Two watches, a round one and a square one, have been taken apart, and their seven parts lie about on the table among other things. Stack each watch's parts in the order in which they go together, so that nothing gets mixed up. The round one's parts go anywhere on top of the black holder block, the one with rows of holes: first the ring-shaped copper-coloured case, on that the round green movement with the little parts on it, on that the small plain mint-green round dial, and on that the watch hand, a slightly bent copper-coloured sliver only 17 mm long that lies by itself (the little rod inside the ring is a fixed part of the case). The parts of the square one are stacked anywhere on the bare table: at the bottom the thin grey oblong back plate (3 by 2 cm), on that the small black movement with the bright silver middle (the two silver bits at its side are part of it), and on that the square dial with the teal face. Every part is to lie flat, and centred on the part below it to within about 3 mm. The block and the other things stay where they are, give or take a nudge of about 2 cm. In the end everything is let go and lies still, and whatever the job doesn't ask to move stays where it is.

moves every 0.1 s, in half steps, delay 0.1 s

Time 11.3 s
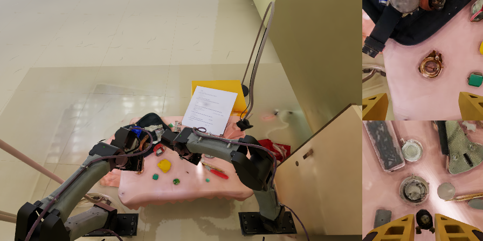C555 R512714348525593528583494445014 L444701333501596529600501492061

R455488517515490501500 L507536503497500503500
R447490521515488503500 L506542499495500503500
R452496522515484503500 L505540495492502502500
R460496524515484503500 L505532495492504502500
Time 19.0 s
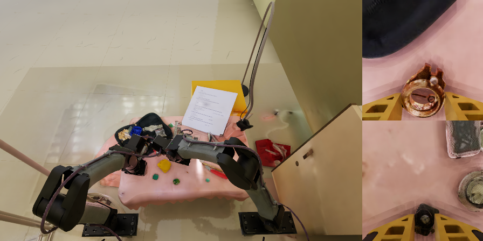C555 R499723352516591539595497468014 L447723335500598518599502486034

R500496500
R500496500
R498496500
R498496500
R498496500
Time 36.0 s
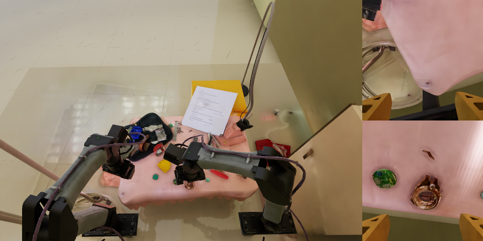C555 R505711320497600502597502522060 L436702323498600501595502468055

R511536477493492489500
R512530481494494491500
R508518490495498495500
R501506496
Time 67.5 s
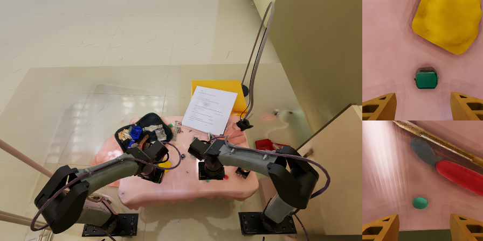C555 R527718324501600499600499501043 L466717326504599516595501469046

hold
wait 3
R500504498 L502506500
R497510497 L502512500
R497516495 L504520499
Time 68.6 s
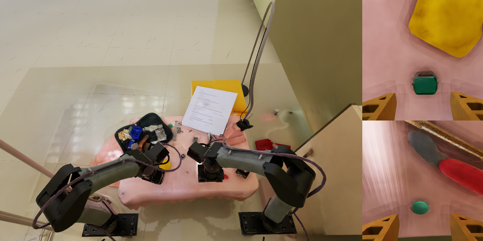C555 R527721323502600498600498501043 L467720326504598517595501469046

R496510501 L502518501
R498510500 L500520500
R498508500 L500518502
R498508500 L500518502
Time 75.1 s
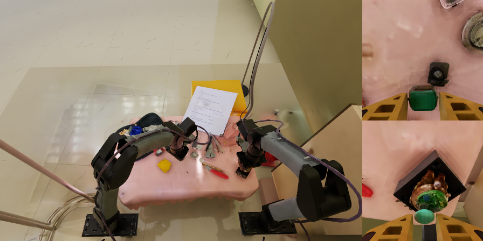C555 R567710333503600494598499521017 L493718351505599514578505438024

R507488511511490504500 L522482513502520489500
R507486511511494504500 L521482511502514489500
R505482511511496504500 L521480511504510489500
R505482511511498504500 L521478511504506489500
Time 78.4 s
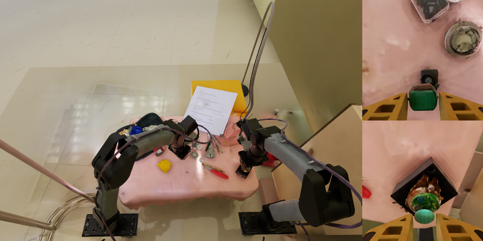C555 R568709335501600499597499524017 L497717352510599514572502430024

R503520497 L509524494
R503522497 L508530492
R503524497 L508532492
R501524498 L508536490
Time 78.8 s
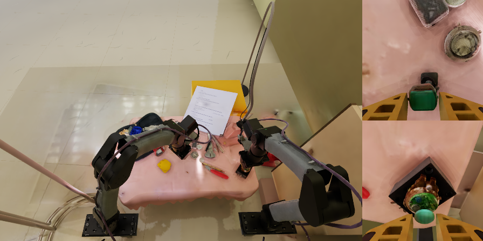C555 R569709334501600499597499524017 L498716353511598515572502431024

R500522498 L506538488
R500522498 L505540486495500503500
R500522498 L503540485495500505500
R500522498 L502542483493500506500
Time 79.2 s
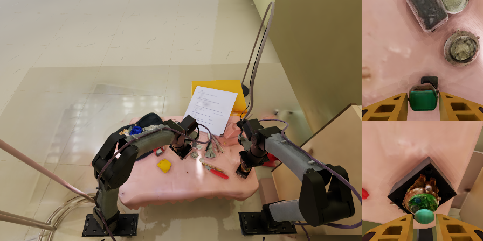C555 R569710334501600499597499524017 L498716354512598516572502431024

R500516500 L500542484493500506500
R499510502 L500542482493500506500
R500508502 L498542482494500508500
R500506498 L496538482494500508500
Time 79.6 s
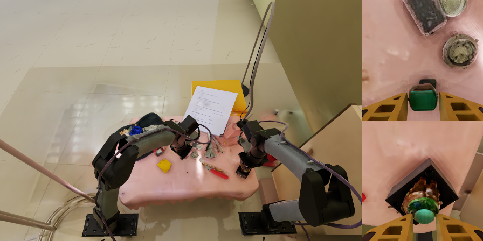C555 R569711334501600500597499525017 L499717353513598516572502431024

R501506496 L496524491495500505500
R501504496 L498508499
R500502498
hold
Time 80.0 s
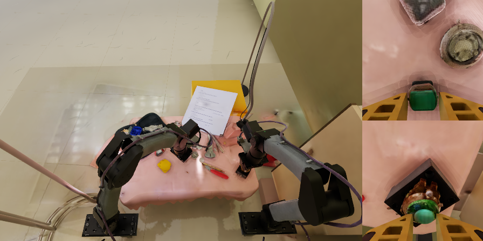C555 R569712334501600500597499525017 L499722351510599513572502431024

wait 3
L497498503
L497498503
L497498503
L497498503
L497498503
L497498503
R500498500500500500522 L497498503
R500498500500500500522 L497498503
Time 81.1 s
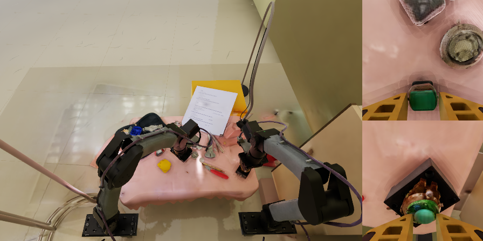C555 R569712334501600499597499525021 L499722352510599513572502431024

R500498500500500500514 L497498503
L497498503
hold
L497498503
hold
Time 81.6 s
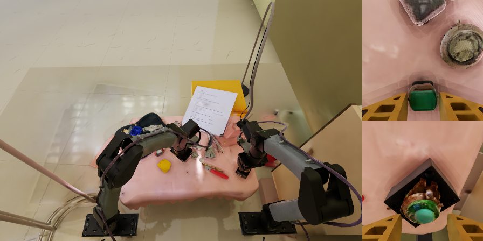C555 R569712334501600499597499525038 L499722352510599513572502431024

hold
hold
hold
L500498500500500500522
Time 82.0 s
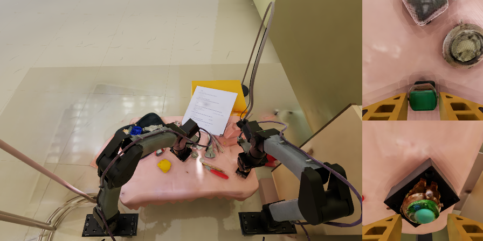C555 R569712334501600499597499525038 L498722352510599513572502431024

L500498500500500500522
L502498500500500500513
hold
hold
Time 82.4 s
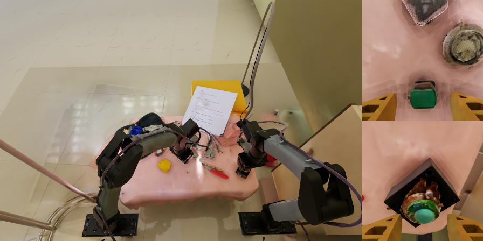C555 R569712334501600499597499525038 L498722352510599513572502431045

hold
R500492500 L502488500
R500484500 L500478500
R494472499500496500500 L497456497
R487464497498492500500 L497434495
R465468492498486499500 L483412490500500500500
R444474489498480499500 L470394485
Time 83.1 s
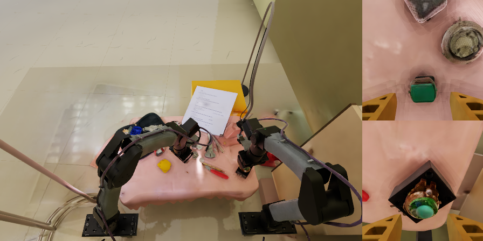C555 R568709336501600500597499526038 L498719351509599512572502431045

R428482484496478499500 L458386477500500500500
R452490487496488499500 L465410482
R448498488496492499495 L451434475497500503500
R438500488496490499495 L435454466495500505500
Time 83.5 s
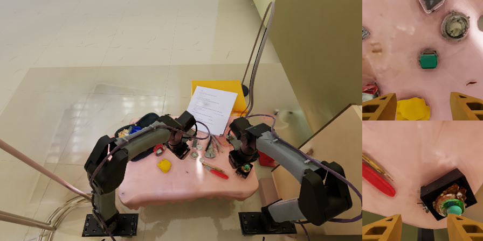C555 R558705335501600501592499538037 L494706350509599513572502431045

R417500489496486499500 L414458457493500506500
R437500492496490499500 L429466459495502503500
R439502492496492499500 L428478457495502503500
R434502491496490499500 L426490456495504503500
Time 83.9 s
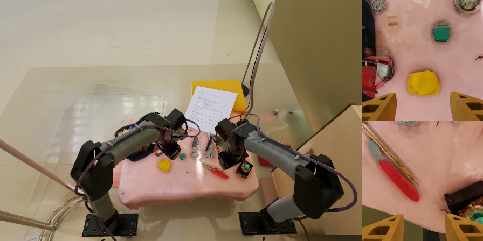C555 R547705334501600501588499547034 L483701347507599512573503432045

R418502491496486499500 L412496449493504506500
R436502490498490499500 L431492459495504503500
R438504490498490499495 L435490460496504501500
R434504489496490499495 L430494457494504501500
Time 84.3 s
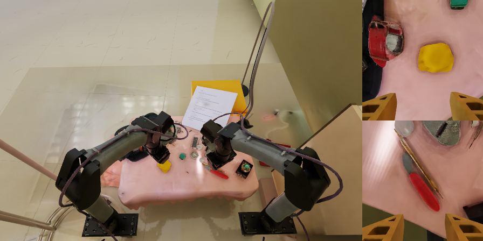C555 R535705334501600501584499554033 L472701342505599510573503432045

R418504491496484499500 L414498450493504504500
R438506490495488497500 L435496458494504501500
R440510487495488497500 L441496458494506501500
R435514486495488497500 L440502456492506502500
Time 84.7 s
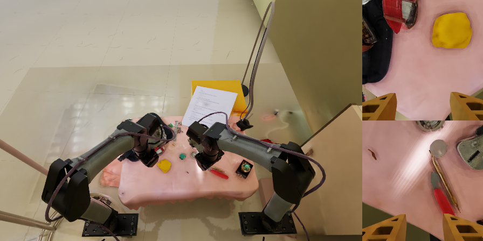C555 R524705334500600501579499562029 L461700338503600509573504432045

R421518486495484497500 L431504452490504502500
R443516487497488497500 L449502459492504502500
R454524486497486497495 L460500462492506502500
R462528488497484497495 L465504463492506502500
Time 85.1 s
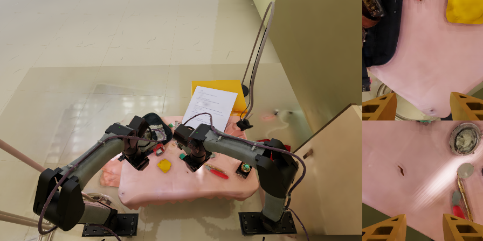C555 R513707334500600501573499568028 L452701335501600507574504432045

R455532492497482497500 L462506462490504502500
R467526491498484499500 L471502466492504502500
R474526496498482500500 L479500470492504502500
R479526497500480502500 L479502470492504502500
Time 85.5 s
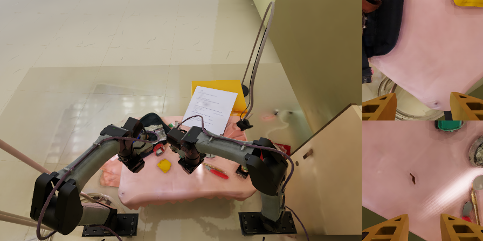C555 R508710333503600500569499573025 L447701333500600505573503431045

R475532500500478502500 L477502471493502504500
R475530500500480502500 L481502470493502504500
R477530499501478504500 L485500473494502501500
R480528501501476504500 L488500476494502501500
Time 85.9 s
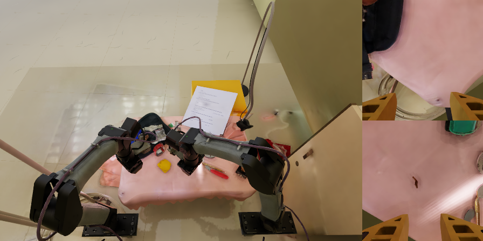C555 R507713332504600499563499578025 L445702332500600504572503431045

R480528501501474504500 L490500476
R483532498500468502500 L493500477
R486534495500464502500 L493500477
R488528494500470502500 L493500481
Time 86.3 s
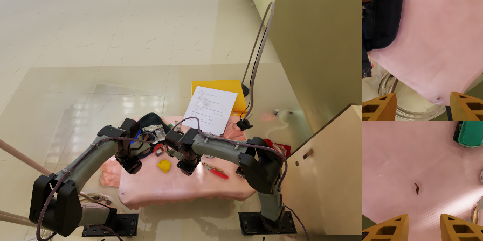C555 R506715333503600500554499584025 L444702331499600503572503431045

R492526494500480502500 L497500486
R494524493498488500500 L498500492
R496524493498492499500
R496522491498494499500
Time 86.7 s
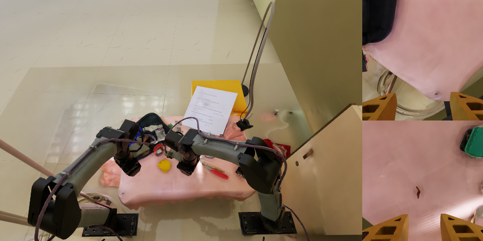C555 R505715333501600500547499588025 L444702329499600502572502430045

R496522493
R496520493
R497514495
R497506497
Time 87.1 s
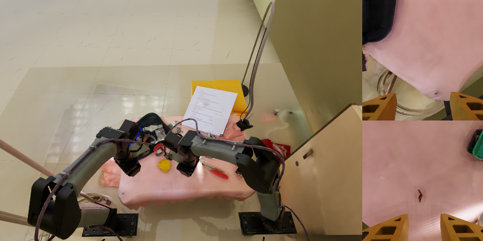C555 R505717333502600500545499589025 L444702329499600501572502430045

hold
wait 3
R499504496
R499510496
R497518497
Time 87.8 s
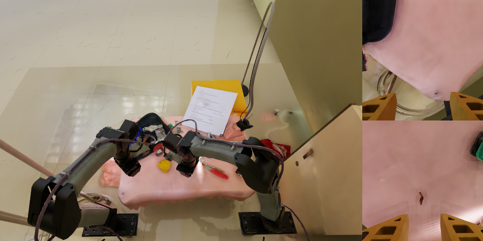C555 R505718333502600500544499590025 L444702329499600501572502430045

R495520497
R496516499
R494514499
R494514501
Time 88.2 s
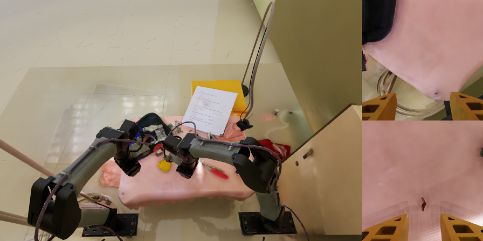C555 R505721332503600500544499590025 L444702329499600501572502430045

R496516499
R498516499
R496512499
R496508501
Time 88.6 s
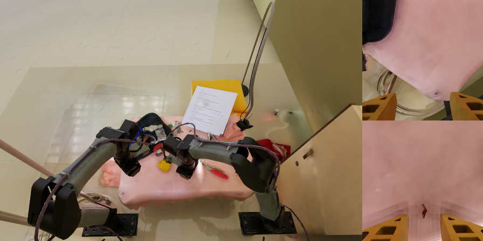C555 R504723332503600500544499590025 L444702329499600501572502430045

R496506501
R498506500
R500504498
R500504498
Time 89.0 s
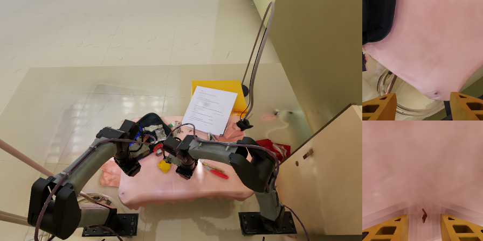C555 R504724332502600500544499590025 L444702329499600501572502430045

hold
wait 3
R500502500500502500495
R500502500500502500495
R500502500500500500490
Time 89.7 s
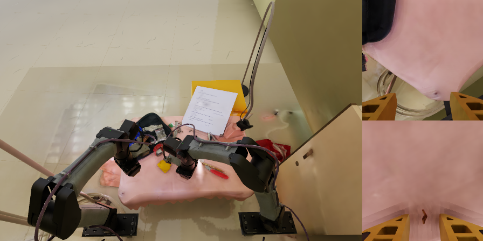C555 R504724332502600500544499590022 L444702329499600501572502430045

R500502500500500500490
R500502500500500500492
R502502500500500500494
R502502500500500500495
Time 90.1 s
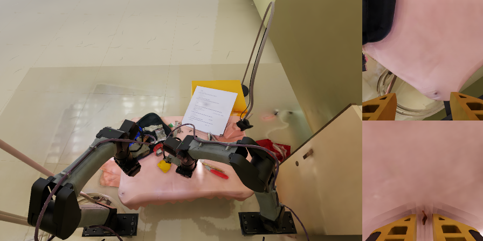C555 R504724332502600500544499590008 L444702329499600501572502430045

R504502499500500500495
hold
hold
R503502497
R503502497
R503502497500500498505
R503500497
R503502497
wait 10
R503478497
R503456497
R514416499
R524374498498502500500
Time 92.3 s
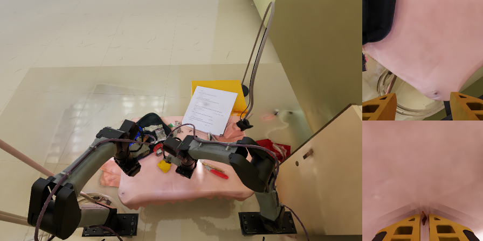C555 R504724332502600500544499590003 L444702329499600501572502430045

R550348505
R545366510503502505500
R574376509
R588414508500502500500
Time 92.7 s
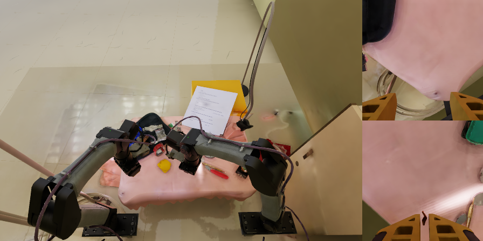C555 R508710332502600500545499589003 L444702329499600501572502430045

R602432507
R608446504
R605458502
R601468503
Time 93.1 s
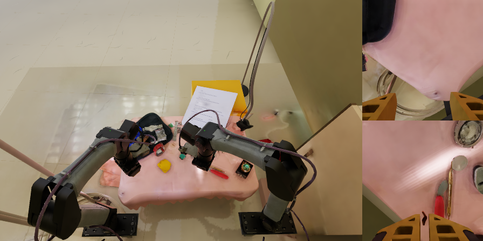C555 R522704333503600499548499588003 L444702329499600501572502430045

R601472503502496501500
R598472506503496503500
R594472509505496505500
R591474510505494505500
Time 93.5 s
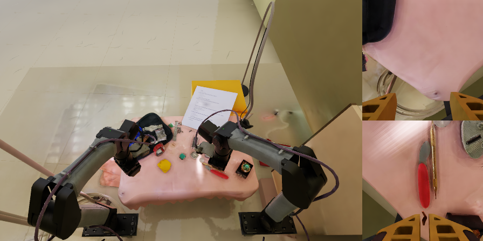C555 R538704333504600497550501587003 L444702329499600501572502430045

R591478510507494504500
R589482512507492504500
R583482511508492506500
R573484514510492506500
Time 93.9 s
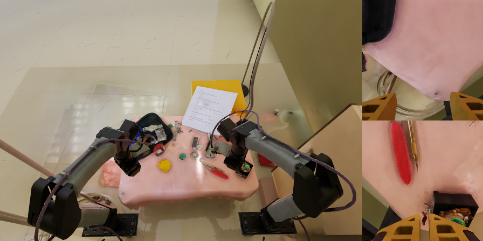C555 R553705333504600495551502586003 L444702329499600501572502430045

R559486515512492506500
R549486515512492506500
R528482516512492506500
R524482517511494504500
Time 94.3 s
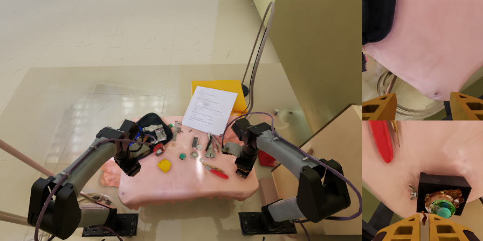C555 R563707333503600494551503586003 L444702329499600501572502430045

R522484515511494504500
R526486514511496504500
R522484513511498504500
R518484514513498503500
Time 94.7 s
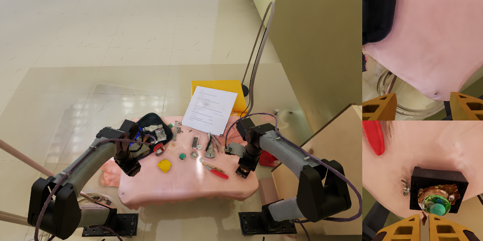C555 R566708333503600494550504586003 L444702329499600501572502430045

R516486515513498503500
R514488515513498503500
R512488516513500503500
R508488517513500503500
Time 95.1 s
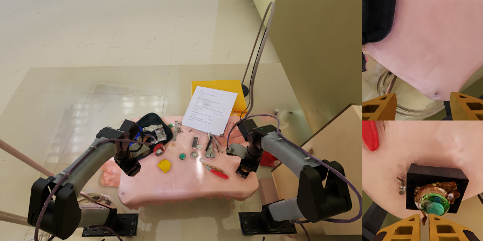C555 R568710333503600494550504586003 L444702329499600501572502430045

R506484517513500503500
R506480517511500504500
R506478517511500504500
R506478515511500502500
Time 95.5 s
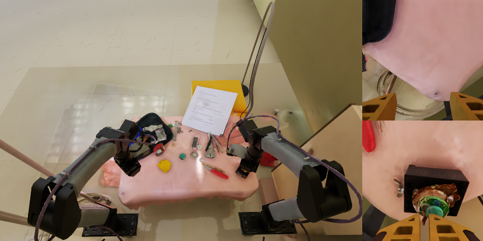C555 R568711333503600495551503586004 L444702329499600501572502430045

R506478515511500502500
R506478515511500502500
R505480513511500502500
R503482512509498502500
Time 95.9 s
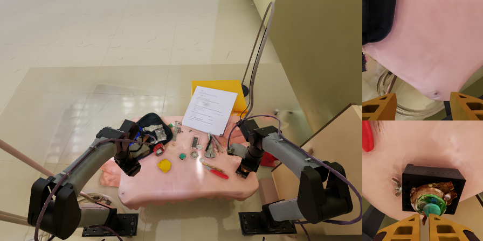C555 R568710333502600497551502586004 L444702329499600501572502430045

R500488508
R500492508
R499494506
R499496504
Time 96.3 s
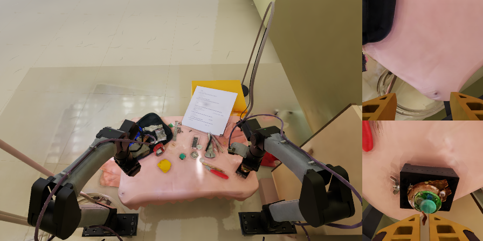C555 R568708334501600499550500587004 L444702329499600501572502430045

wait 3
R500504500
R502508500
R502512501
R502516501
R504520499
R503522497
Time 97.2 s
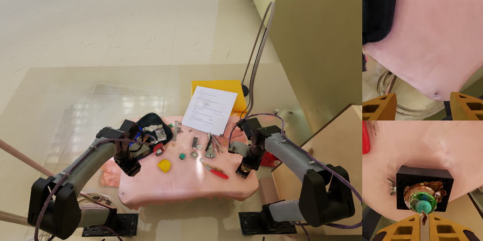C555 R568708335501600501550499586004 L444702329499600501572502430045

R504524493
R504526489494500499500
R504526489493500497500
R504524489493500497500
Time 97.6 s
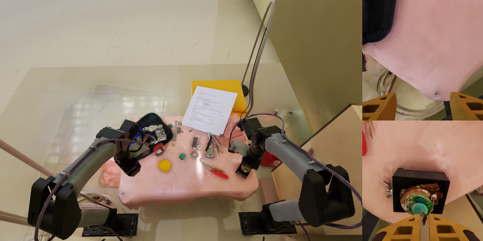C555 R569708336501600502550498586004 L444702329499600501572502430045

R503524487493500497500
R503524487491500498500
R503524485491500498500
R503524485491500498500
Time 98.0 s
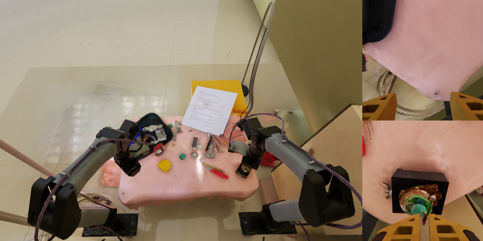C555 R569709336501600503550497586004 L444702329499600501572502430045

R503520487493500497500
R501512494
R500504498
hold
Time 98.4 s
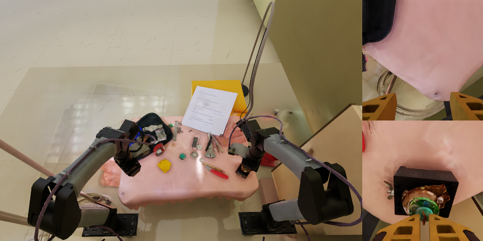C555 R569711335501600500550500586004 L444702329499600501572502430045

hold
hold
R500502500500500500522
R502502500500500500522
R500500500500500500514
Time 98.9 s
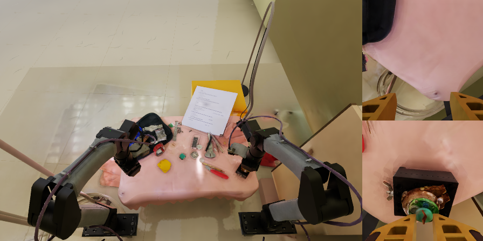C555 R569712335501600500550500586018 L444702329499600501572502430045

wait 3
R500492500
R500486500
R500472500
R500460500
R500444500500500500509
R501434498498500500509
